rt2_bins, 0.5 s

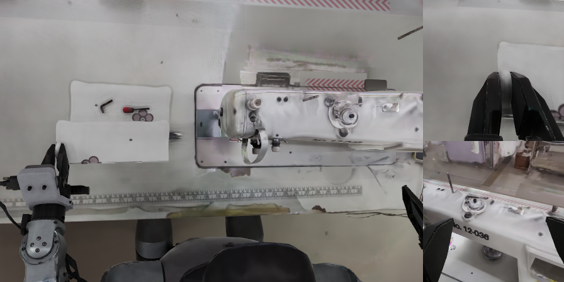R 170 -272 308, 87 40 -28, 41 -91 -3, 82. L 185 289 97, 88 4 -48, 6 -100 1, 9. Camera 207 118 752, 1 -15 -99, 5 -99 15

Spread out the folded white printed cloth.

0 128 128 128 128 128 128 0 110 128 120 128 126 127 255
